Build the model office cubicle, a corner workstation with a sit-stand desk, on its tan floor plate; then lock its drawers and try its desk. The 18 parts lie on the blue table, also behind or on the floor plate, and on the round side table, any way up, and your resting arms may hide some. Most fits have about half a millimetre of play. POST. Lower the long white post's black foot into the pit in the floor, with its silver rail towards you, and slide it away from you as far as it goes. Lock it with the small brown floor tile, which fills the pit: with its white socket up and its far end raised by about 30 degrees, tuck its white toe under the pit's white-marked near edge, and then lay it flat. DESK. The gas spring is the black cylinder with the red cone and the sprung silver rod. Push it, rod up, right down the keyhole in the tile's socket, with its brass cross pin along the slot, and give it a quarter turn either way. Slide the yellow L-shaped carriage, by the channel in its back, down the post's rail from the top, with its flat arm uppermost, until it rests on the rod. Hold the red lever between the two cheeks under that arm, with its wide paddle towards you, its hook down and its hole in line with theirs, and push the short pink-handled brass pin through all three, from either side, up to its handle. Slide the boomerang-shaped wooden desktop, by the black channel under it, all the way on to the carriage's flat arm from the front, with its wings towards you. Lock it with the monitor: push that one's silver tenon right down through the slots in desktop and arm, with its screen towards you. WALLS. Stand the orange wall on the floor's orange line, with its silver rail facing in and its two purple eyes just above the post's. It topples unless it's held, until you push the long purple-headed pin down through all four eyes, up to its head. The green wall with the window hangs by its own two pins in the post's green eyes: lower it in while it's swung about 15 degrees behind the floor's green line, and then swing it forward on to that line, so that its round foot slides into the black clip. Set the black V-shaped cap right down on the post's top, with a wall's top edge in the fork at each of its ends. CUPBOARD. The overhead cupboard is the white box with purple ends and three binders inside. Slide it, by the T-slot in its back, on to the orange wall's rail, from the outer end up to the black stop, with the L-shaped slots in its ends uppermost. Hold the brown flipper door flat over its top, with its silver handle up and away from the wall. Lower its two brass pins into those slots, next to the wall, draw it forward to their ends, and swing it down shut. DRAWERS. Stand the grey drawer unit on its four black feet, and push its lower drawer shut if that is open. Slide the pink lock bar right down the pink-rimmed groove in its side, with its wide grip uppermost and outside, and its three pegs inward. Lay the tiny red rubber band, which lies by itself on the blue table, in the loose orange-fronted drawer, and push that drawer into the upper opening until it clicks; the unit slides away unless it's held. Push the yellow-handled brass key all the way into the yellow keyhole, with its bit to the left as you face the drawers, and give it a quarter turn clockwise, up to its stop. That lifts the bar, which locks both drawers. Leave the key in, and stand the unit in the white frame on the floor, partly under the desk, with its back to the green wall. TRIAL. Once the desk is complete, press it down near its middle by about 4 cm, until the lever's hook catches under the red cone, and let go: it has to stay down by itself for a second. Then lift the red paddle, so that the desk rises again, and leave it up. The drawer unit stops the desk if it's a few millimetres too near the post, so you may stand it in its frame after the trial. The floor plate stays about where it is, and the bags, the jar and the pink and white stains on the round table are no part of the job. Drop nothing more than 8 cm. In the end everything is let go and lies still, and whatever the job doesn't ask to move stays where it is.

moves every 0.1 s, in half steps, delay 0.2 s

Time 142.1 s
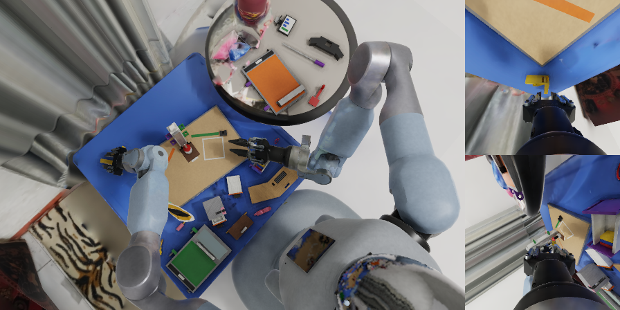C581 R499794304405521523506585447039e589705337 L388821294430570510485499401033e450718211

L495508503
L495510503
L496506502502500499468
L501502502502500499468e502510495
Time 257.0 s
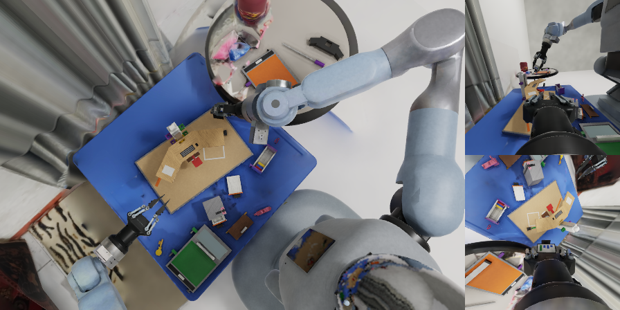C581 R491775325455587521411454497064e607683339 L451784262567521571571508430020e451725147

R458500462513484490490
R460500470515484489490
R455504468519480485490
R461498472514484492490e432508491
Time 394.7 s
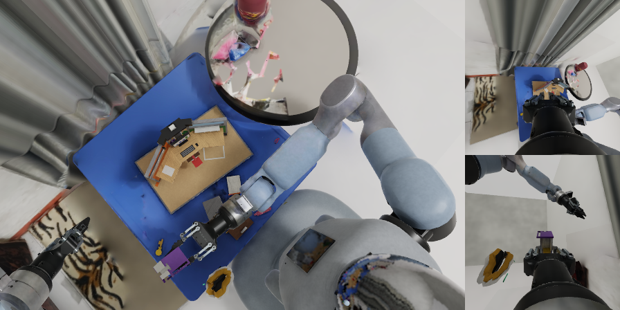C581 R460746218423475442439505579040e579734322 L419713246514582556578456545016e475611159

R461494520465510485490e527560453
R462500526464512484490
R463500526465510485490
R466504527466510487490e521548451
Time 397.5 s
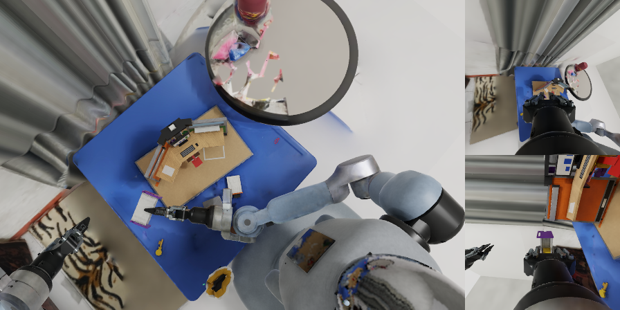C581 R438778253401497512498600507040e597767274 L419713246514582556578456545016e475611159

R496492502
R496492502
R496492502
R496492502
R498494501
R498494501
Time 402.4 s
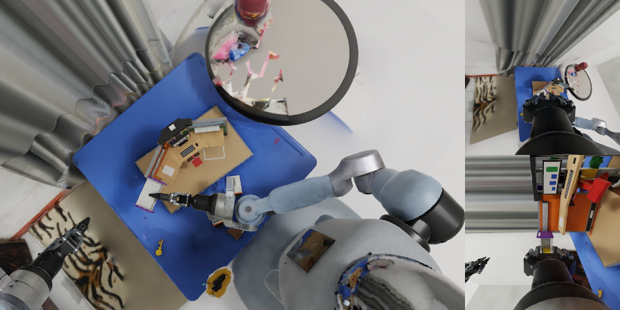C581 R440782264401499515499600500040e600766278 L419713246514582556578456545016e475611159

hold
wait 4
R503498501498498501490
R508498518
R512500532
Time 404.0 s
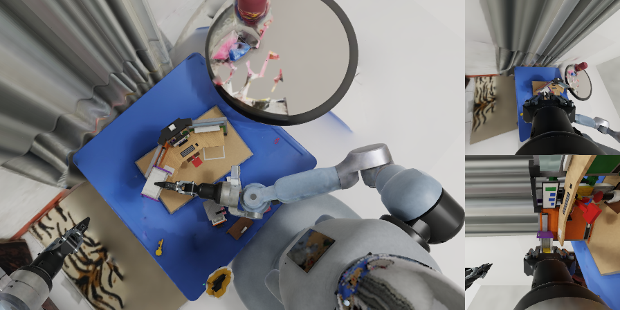C581 R443782272401499514499600500040e604764282 L419713246514582556578456545016e475611159

R504500514
R502500510
R501500506
hold
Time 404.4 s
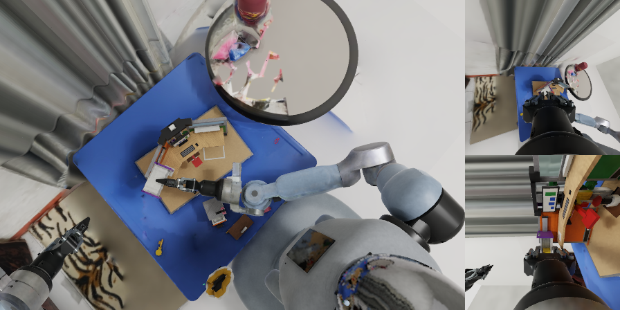C581 R444782274401499514499600499040e606763283 L419713246514582556578456545016e475611159

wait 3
R508500516
R512500530
R514502535
R508500518
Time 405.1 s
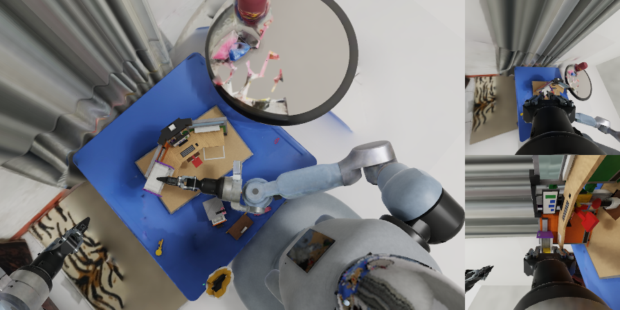C581 R445782277401499514499600499040e606763284 L419713246514582556578456545016e475611159

R507502515
R506500513
R508500516
R506500513
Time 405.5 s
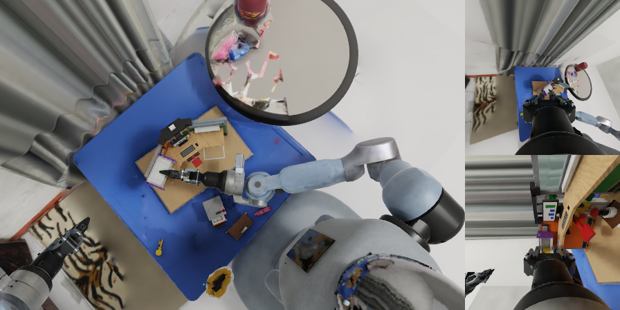C581 R447782281401499514499600500040e608762286 L419713246514582556578456545016e475611159

R505500511
R505500511
R505500511
R504502509
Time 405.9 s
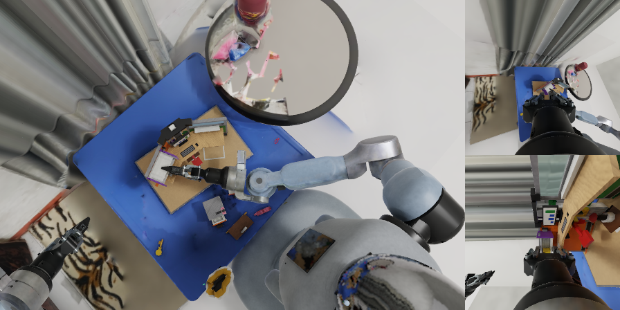C581 R448782284401499514499600500040e610761287 L419713246514582556578456545016e475611159

R503502505
hold
hold
hold
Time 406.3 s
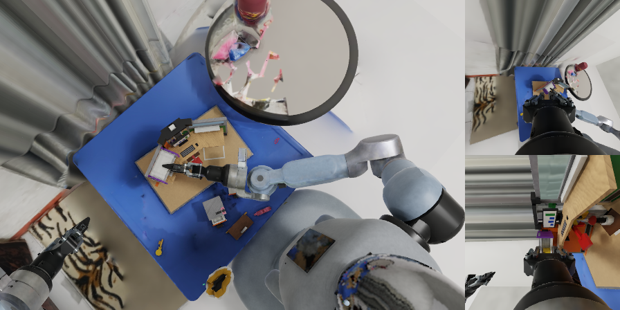C581 R449782285401499514499600500040e610760288 L419713246514582556578456545016e475611159

R500500500501500502514
R500500500501500502509
R500500500500500500507
hold
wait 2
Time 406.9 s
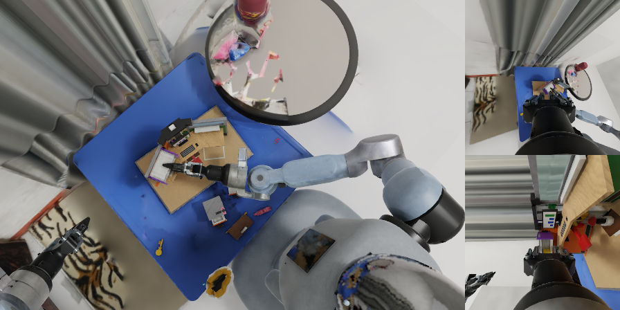C581 R449782286401498514498600500048e610760288 L419713246514582556578456545016e475611159

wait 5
R520502495
R541502492
R554504493
R556500492502498499500
R546494490514490498477
R537488490526482499477
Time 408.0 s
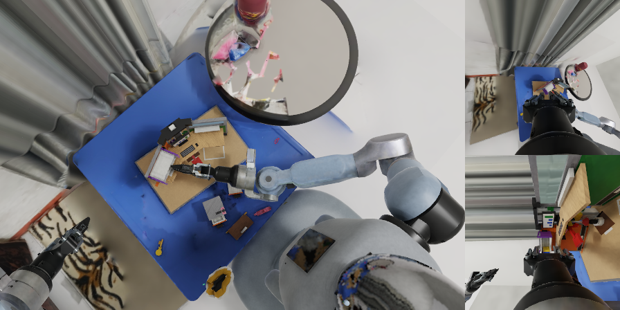C581 R457782285401499513499600500048e617758289 L419713246514582556578456545016e475611159

R532488488529478500484
R534492487530478499495
R534496482530478497500e528466531
R535498480530478497500e526468528
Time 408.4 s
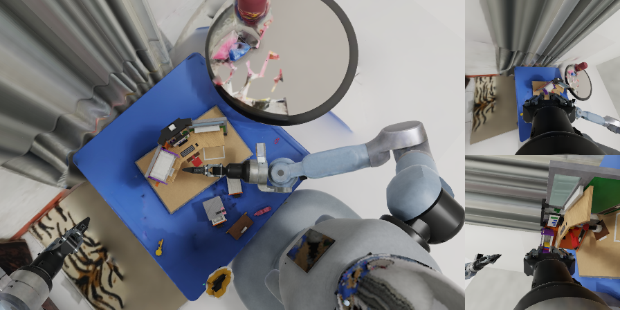C581 R465781283400499501499598517026e624751296 L419713246514582556578456545016e475611159

R535502480528478498500
R536508477530478497500
R537510474530478499500
R538512472529478500500
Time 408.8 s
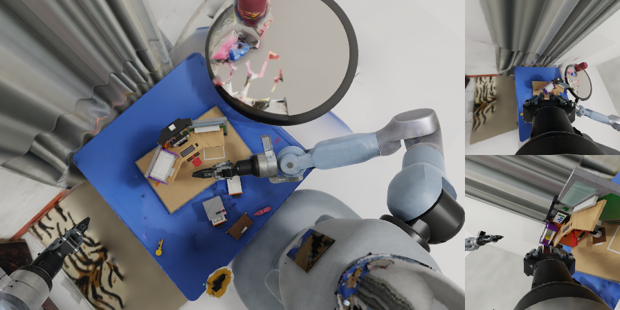C581 R472781278401502485496593538025e629744303 L419713246514582556578456545016e475611159

R538518472530478497500
R537518470530478497500
R537518470528478498500e514480511
R538522467528476498500e514482507
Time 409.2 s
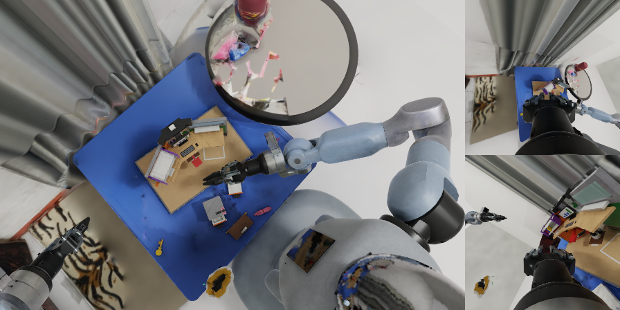C581 R480784273405508470489582556025e632738308 L419713246514582556578456545016e475611159

R539524469530478497500
R539528469530478497500
R537528465528478498500
R537528465528478498500
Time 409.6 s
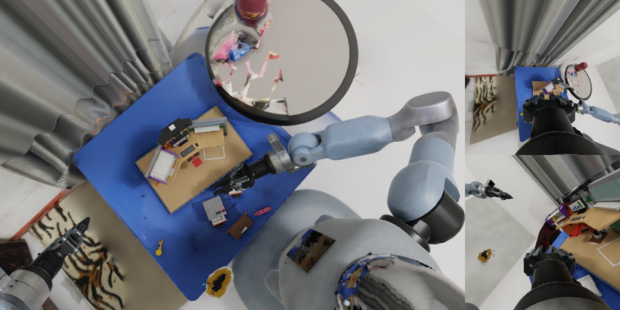C581 R488789266411518458480568570025e634734310 L419713246514582556578456545016e475611159

R539530465528478498500
R537532465530478497500
R537534465530478497500
R534532464528478498500e503498501
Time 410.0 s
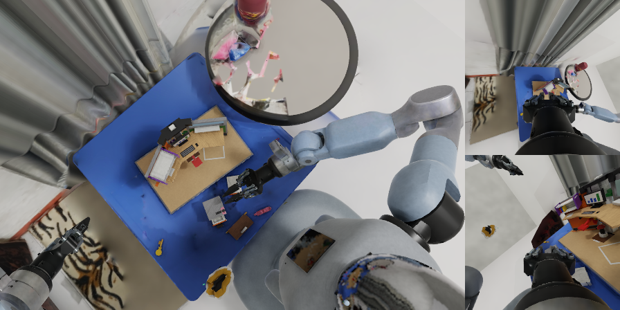C581 R495796259419529449469553579025e635731313 L419713246514582556578456545016e475611159

R535534466528478498500e504500498
R533534467528478498500
R532534465528478498500
R532534468528478498500
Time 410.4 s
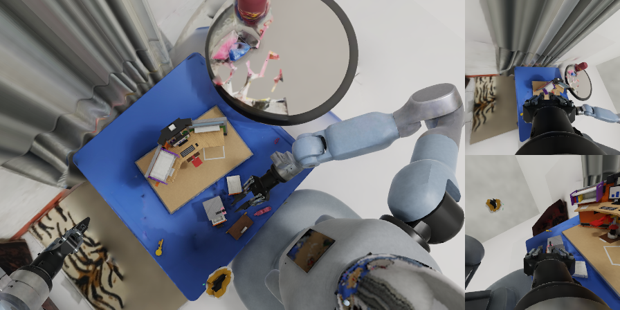C581 R503803253428542444456535583025e635729314 L419713246514582556578456545016e475611159

R531534471528478498500
R529532471528478498500
R515516480515488500500
R511514482513488500500
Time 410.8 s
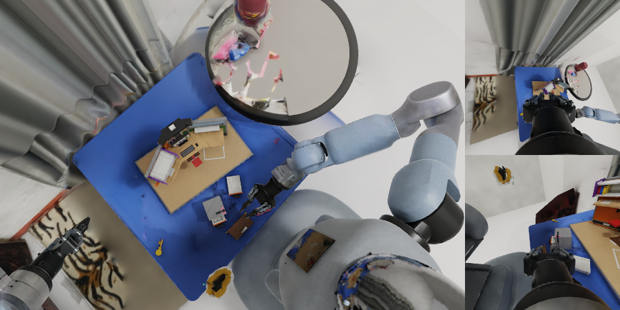C581 R510811247438555444444519580025e633729315 L419713246514582556578456545016e475611159

R517522484518486501500
R516518482517488499500
R510510489510492498500
R506506489507492501500
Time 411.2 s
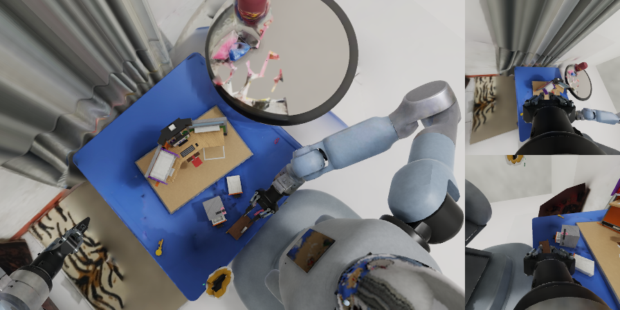C581 R513815244444562446436509577025e632730315 L419713246514582556578456545016e475611159

R507510492509492500500
R508512490508492498500
R505508491509492500500
R507508492509494500500e499508494
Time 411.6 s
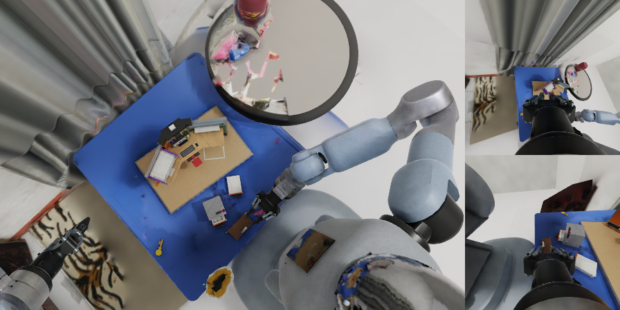C581 R515818243447566447432504574025e631730316 L419713246514582556578456545016e475611159

R507508492508494498500e501508493
R507508490506494499500
R502502495
R503502497
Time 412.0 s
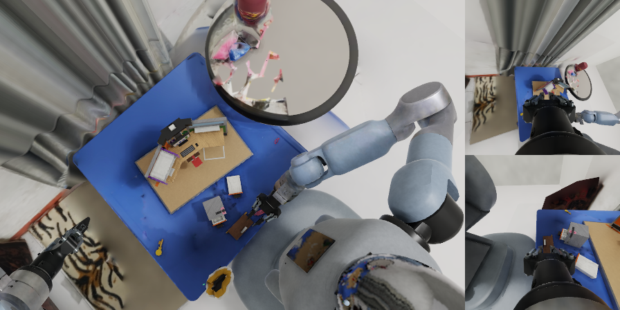C581 R516819242449570449429500571025e630731315 L419713246514582556578456545016e475611159

hold
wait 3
R492514488
R485522481
R484524479
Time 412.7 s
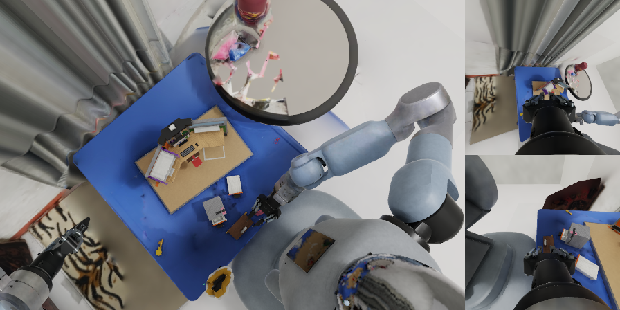C581 R516820241450570449428499570025e629732315 L419713246514582556578456545016e475611159

R488522488
R491518491
R494516492
R494514492
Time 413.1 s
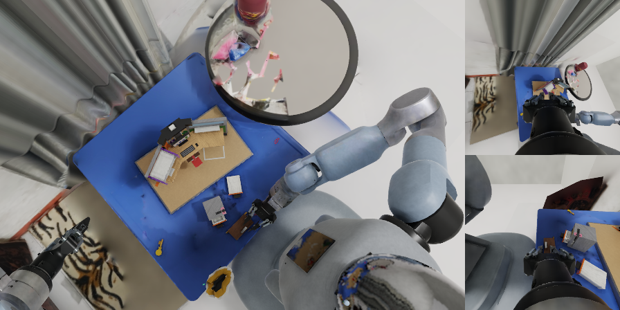C581 R512824237450570449428499570025e626736313 L419713246514582556578456545016e475611159

R495512494
R497508497
R498508496
R496510495
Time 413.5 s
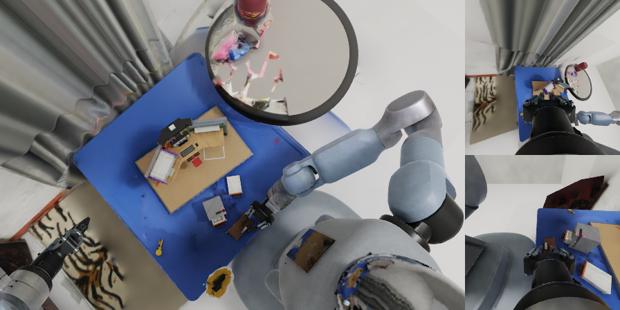C581 R511826236450570449428499570025e624739312 L419713246514582556578456545016e475611159

R495510494
R498506496499500498475
R502504499499500498475
R501502502499500498485
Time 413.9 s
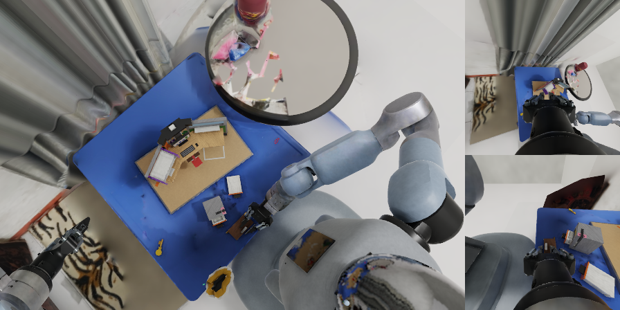C581 R510827235450570449428499570020e623740311 L419713246514582556578456545016e475611159

R500502500500500500494
R501502502500502500494
R501502502500502500494
hold
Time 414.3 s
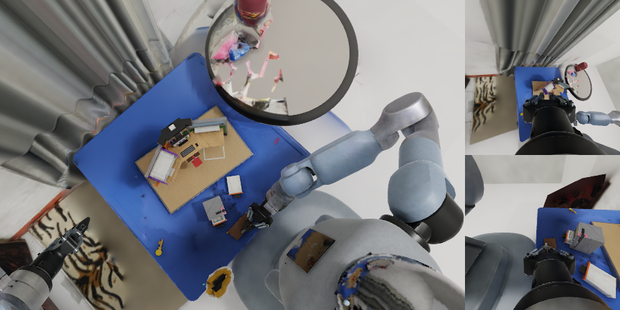C581 R510827235450570449428500570007e623740311 L419713246514582556578456545016e475611159

hold
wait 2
R500474500 L504524505498512510513
R500446500 L509548509497524517513
R488424503498494501494 L517562514500526513509
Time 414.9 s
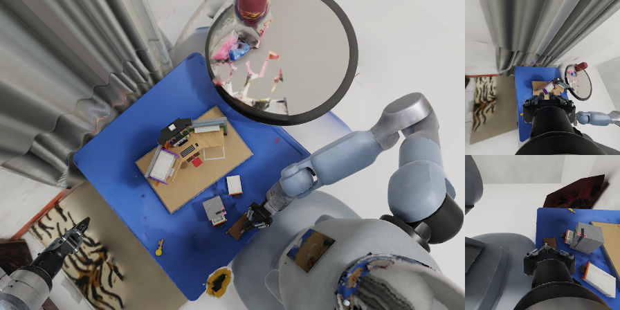C581 R510827235450570449429499570007e623740311 L419713246514582556578456545016e475611159

R479420512498490501494 L515562513501522513500
R473426519500490500494 L513558509502520510500e464532484
R471430522500492500494 L514562511504520509500e457542473
R466432527498492501494 L514566516507520510500
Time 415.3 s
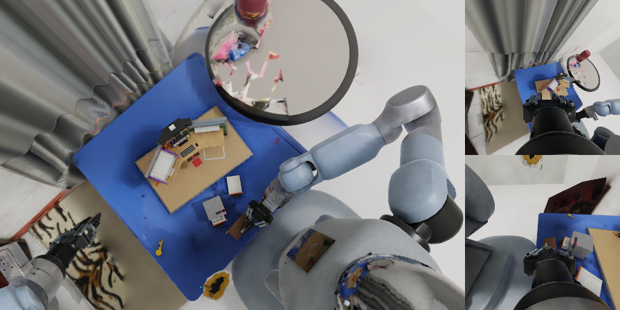C581 R510815236454571447426502567007e623736315 L420725249513584553590468529028e470614160

R464438532498492501494 L517568514506520508500
R459442536500494500494 L517570512507518506500e452556478
R458442537500494500494 L514572511507518506500e448566469
R457442535501494502494 L516568517510516507500
